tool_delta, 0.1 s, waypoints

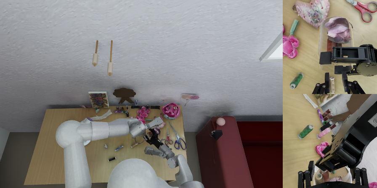R 39 1194 339, -61 30 74, 34 -74 58, 66. L 17 1183 327, 18 97 15, 55 2 -83, 24. Camera 1314, -1 88 48, 100 1 0

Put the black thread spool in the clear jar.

R501500500498500500479 L479493484497512503499
